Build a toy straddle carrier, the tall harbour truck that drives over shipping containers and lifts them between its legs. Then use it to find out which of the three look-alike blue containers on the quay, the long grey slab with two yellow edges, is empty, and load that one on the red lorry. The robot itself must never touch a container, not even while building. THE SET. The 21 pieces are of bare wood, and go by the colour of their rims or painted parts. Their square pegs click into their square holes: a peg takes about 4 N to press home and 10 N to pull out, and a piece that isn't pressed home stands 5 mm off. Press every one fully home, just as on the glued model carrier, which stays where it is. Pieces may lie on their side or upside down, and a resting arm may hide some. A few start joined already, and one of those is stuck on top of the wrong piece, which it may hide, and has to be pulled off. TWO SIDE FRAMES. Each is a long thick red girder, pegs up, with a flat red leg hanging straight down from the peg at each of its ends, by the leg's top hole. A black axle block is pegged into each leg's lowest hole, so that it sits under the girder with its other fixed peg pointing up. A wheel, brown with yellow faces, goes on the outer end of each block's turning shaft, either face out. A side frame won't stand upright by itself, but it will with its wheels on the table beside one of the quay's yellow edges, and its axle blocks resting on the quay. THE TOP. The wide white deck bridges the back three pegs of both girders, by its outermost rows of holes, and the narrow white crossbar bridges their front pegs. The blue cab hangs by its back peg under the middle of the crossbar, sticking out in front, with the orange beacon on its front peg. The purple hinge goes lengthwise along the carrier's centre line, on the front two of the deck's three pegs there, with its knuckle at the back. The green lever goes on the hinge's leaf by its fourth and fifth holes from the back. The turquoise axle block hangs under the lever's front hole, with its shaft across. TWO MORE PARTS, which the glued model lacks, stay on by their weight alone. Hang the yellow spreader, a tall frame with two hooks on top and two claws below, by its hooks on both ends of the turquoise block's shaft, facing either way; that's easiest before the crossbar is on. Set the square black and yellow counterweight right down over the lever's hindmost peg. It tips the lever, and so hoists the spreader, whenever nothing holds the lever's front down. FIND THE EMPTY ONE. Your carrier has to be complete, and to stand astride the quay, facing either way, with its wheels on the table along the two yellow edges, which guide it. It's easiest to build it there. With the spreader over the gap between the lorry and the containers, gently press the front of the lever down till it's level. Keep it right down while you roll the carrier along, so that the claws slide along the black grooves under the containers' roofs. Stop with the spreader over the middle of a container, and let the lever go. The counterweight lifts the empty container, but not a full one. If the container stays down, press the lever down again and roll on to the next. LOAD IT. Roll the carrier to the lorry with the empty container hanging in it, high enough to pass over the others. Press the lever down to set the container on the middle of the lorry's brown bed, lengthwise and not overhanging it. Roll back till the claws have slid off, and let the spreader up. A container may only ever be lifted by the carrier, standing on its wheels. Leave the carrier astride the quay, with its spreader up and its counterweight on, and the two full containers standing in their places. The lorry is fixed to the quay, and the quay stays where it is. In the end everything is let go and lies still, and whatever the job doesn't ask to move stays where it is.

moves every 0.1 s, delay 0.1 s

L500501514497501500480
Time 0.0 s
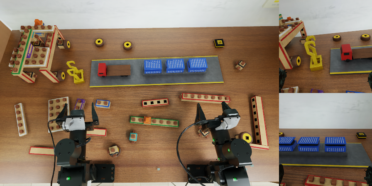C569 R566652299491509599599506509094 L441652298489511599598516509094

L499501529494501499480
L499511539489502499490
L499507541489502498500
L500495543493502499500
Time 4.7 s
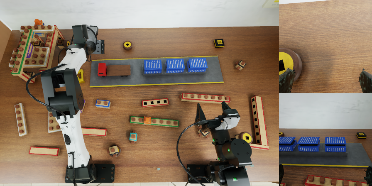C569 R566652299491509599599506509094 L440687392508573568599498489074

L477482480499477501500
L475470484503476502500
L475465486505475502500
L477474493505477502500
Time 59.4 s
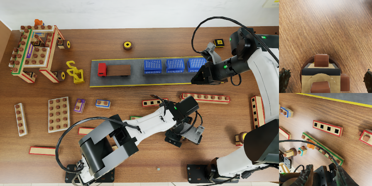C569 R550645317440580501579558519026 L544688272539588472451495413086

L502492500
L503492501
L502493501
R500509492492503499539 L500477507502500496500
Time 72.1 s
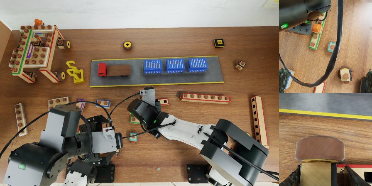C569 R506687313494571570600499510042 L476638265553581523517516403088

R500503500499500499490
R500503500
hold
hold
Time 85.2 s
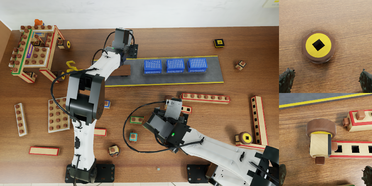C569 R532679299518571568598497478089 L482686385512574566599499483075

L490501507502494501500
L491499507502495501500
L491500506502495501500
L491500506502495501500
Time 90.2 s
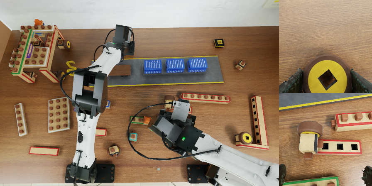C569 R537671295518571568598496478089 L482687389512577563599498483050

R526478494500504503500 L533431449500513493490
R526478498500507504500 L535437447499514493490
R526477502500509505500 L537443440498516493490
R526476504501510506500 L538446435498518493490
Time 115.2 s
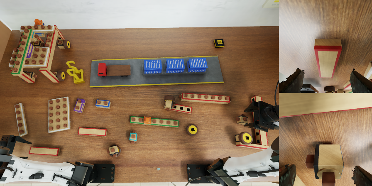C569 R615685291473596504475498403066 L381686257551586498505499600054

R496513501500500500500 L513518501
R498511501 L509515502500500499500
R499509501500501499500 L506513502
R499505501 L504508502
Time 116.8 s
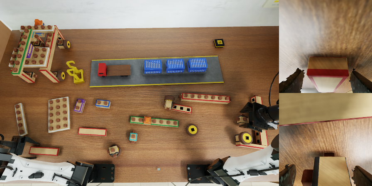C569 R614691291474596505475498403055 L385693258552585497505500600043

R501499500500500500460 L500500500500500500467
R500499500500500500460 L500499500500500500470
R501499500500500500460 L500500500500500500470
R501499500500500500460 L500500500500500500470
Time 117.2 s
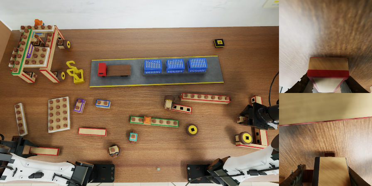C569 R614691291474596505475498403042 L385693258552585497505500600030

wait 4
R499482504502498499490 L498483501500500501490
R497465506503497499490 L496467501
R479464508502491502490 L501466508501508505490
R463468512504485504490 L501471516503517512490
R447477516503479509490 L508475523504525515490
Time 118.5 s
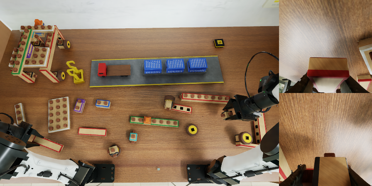C569 R589680295461591489507491401042 L393684268541590484537499593030

R441490515499476513490 L512482520505531513490
R442491513499477513490 L513482520505532513490
R443491512499478512490 L513482520505532513490
R446490510498480512490 L514482520505533513490
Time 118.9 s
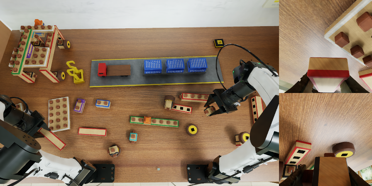C569 R570678298455585473535489407042 L400681276524595478565501576030

R448490509498481511490 L515482519505533513490
R454490506498485510490 L517483517505533513490
R457489503498488509490 L518484516506533513490
R466486495499493507490 L520484515506533512490
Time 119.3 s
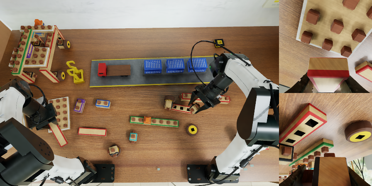C569 R554676299455580459555488417042 L408678283506597478587506550030

R471484489500496505490 L521484514505533512490
R482489490500499504490 L522485512505533512490
R490492492499501503490 L522486511506532512490
R495494494499502502490 L523486509506532512490
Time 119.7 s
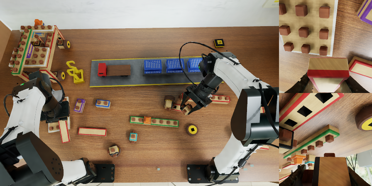C569 R547674298455577455561489421042 L417675288490598485598513518030

R496494495 L523487508506531512490
R496494496 L523487507507531511490
R496494496 L523488506507530511490
R496494496 L523488505507529510490
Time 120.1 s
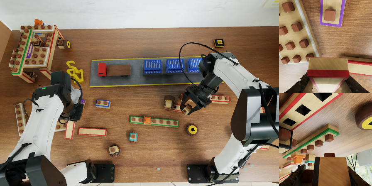C569 R546674297455577455560489421042 L427674290478598498597521486031

R497494497 L523489504506528510490
R497494498 L523490503506527510490
R498496499 L523490503507527510490
R499498499 L523490503508527509490
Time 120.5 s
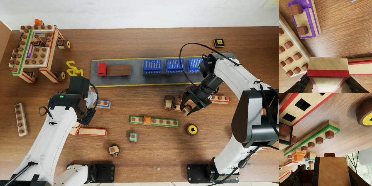C569 R545673297453577456559490420042 L439673291472595513584530456031

L524490503508527509490
L525490502508527509490
L526491502509527509490
L528490503510527508490
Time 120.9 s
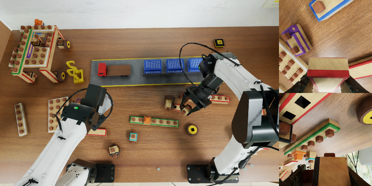C569 R545673297453576456559490420042 L448672291473593526569538438031

L529490503510528508490
L533490503511529509490
L536490503512531509490
L540490503513531509490
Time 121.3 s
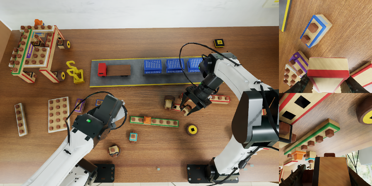C569 R545673297453576456559490420042 L460672292480588543544548424031

L541489503514530509490
L542491503514528509490
L541494503514527510490
L544495503514525510490
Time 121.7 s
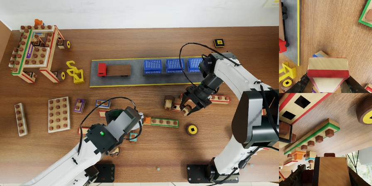C569 R545673297453576455559490420042 L477671292494580560514560421031

L546496502515524511490
L556490504518523508490
L564485505521523507490
L563485505521520507490
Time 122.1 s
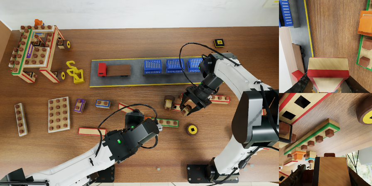C569 R545673297453576455559490420042 L498670293511569571490572432031

L561486505521516508490
L556483506520512507490
L554481507519509505490
L547480507517506504490
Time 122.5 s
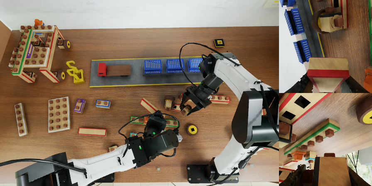C569 R545673297453576455559490420042 L519671292524556579475582449030

L543481507515504503490
L536482507514503502490
L532482507512502501490
L517483506509500501490
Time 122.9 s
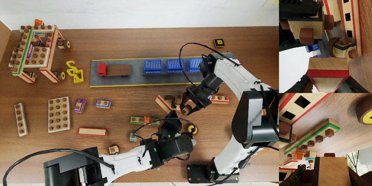C569 R545673297453576455559490420042 L532670293530547583470587462031

L506483504506499501490
L502483505505498500490
L503483505504499499490
L503483504504499498490
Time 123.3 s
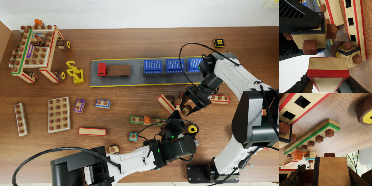C569 R545673297453576455559490420042 L534670293529545585467588465031

L503483504504499498490
L503484504504499498490
L503484504504499498490
L503485504503499497490
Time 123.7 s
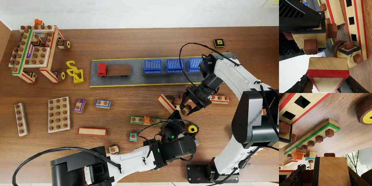C569 R545673297453576455559490420042 L534670293529544585467588466031

L503486503502499497490
L503488502502499497490
L502490501
L501495501
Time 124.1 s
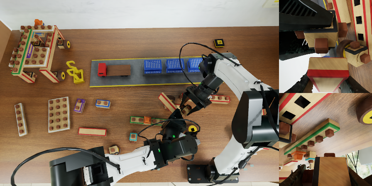C569 R545673297453576455559490420042 L535667294529541586468589468031

L501498500
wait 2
R498500501500499501490
R497501502501499503490
R495501503501498504490
R493501504501498506490
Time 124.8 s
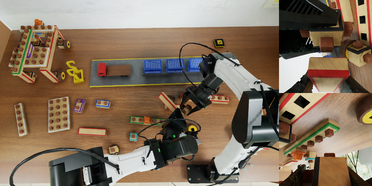C569 R545673296453576455560490420042 L535666294529541587469589468031

R493501504501498505490
R494502504500499504490
R495502503500499503490
R495502503500500503490
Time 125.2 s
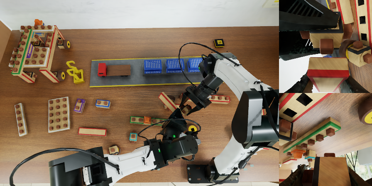C569 R545672296452576455561492421042 L535666294529541587469589468031

R495502503500500503490
R495502503
R496502503
R497502503
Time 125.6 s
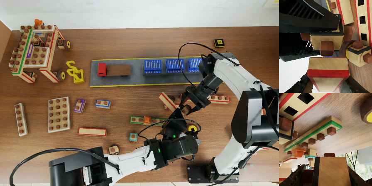C569 R544672296451575455561493421042 L535666294529541587469589468031

R499501503
R500500503
R500500503
R500501502
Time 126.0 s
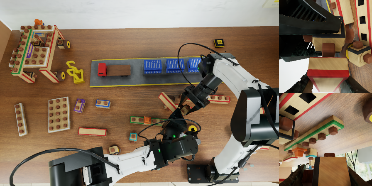C569 R544673297450574455561493421042 L535666294529541587469589468031

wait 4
R500500499
R499499499499501499490
R498498498
R497498497
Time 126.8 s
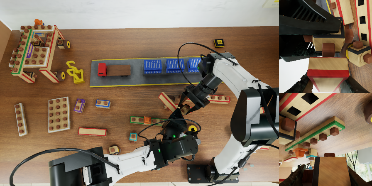C569 R544673297450575455561494421042 L535666294529541587469589468031

R497498497
R497497497
R498497497
R498497497
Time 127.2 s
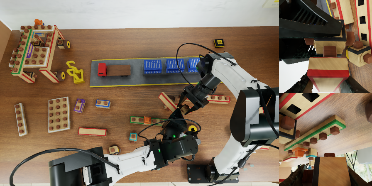C569 R543673297451574455562493422042 L535666294529541587469589468031

R498497497
R498496497
R498496496
R498496496
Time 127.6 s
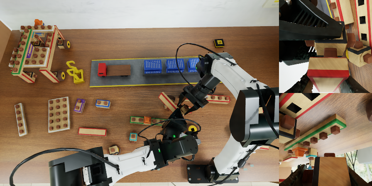C569 R542673297451574455562493422042 L535666294529541587469589468031

R498495495
R498495495
R499495495
R500495496
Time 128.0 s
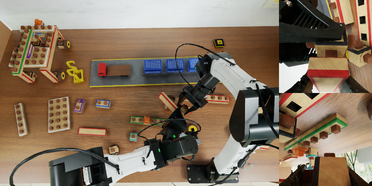C569 R542673297451574454562493422042 L535666294529541587469589468031

R500495496
R500495496
R500495496
R500496496
R500497497
R500498497
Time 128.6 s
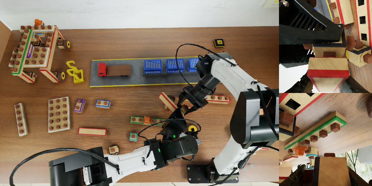C569 R542672296451575455561493421042 L535666294529541587469589468031

R500499497
R500499498
R499499498
hold
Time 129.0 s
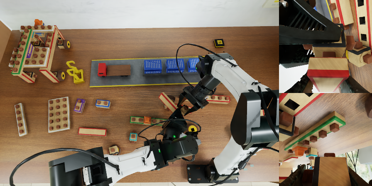C569 R542672296451575456561493421042 L535666294529541586469590468031

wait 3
R497497498499499502490 L500501501
R496495496498499503490 L500502500499500500490
R496495496498499503490 L500503500
R495495495498500503490 L500503500
R496494495498500503490 L499504500499501501490
R496494495498500503490 L499504500
R496495495498500503490 L498505501499500502490
R499498499 L495506503499499503490
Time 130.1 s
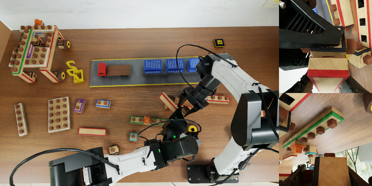C569 R542671295450574454560492421042 L535666294530541586469590468031

R499498499 L495506503499499503490
R500498498499499501490 L495506503499499503490
R499499499 L496505503
R499499501500499502490 L497504502499500502490
R499501502501499501490 L498502502500500501490
R500502503 L498500501
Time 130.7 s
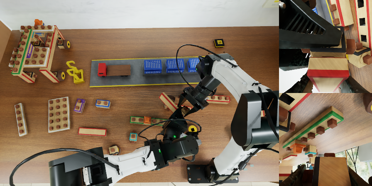C569 R541671295450574454560492421042 L535666294529541586469589468031

R500502503 L498501501
R500502503 L498501501
R500502503 L498501501
R500502503 L498501501
R500502503 L498500501
R500502503 L498501501
R501502503 L498501501
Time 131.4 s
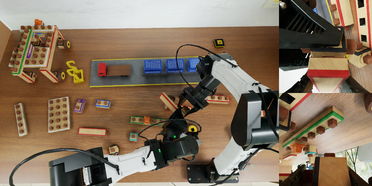C569 R541671295450574454561492421042 L535666294529541586469589468031

R501502503 L498501501
R501502503 L498501501
R501502502
R501502501
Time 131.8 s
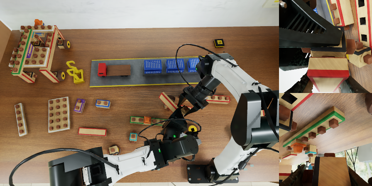C569 R541671295450573454561493421042 L535666294529541586469589468031

hold
hold
hold
hold
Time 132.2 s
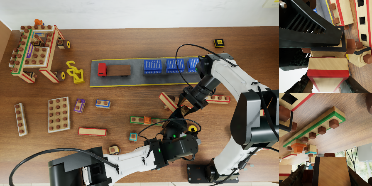C569 R541671295450573454561493421042 L535666294529542586468589468031

R493496496499501501490 L502501499499501499490
R486491492498502503490 L505502498498502499490
R481487491496503506490 L508504497497503498490
R477484489495504508490 L511506496496505497490
R476482489495504509490 L512507496495505497490
R475481488494505510490 L514507494495506497490
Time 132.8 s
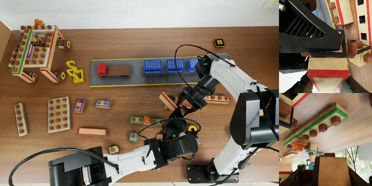C569 R540671295449572454561493421042 L535666295529542586468589467031

R475481489494505510490 L514507494495506497490
R476481489494505510490 L514507494495506497490
R476481489494505510490 L514507494495506497490
R475481489494505510490 L514507494495506497490
R484487492497504506490 L510505496497504497490
R492493495499502502490 L506502497498502498490
R496496496500501500490 L503501498499501499490
R501499498501500498490 L501499499500499499490
R501499498
R501499498 L501499499
R501499498 L502499499
R501499498 L502499498
R501499498 L502499498
R501499498 L502499498
R501499498 L502499499
R501499498 L502498499
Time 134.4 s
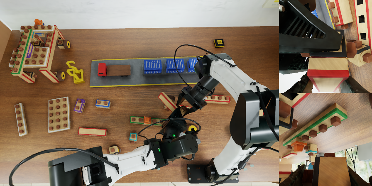C569 R540671295449573454561493421042 L535666295529542586468589467031

R501499498 L502498499
R501499498 L501498500
hold
hold
